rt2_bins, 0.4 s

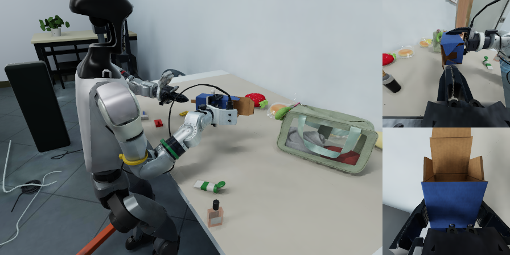R 359 -31 147, 85 52 -10, -4 -13 -99, 67. L 275 83 142, 60 -79 -8, -79 -61 3, 0. Camera -60 -638 483, 38 77 -50, 90 -45 0

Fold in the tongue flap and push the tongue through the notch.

0 128 129 128 127 127 127 164 149 135 119 129 129 129 255
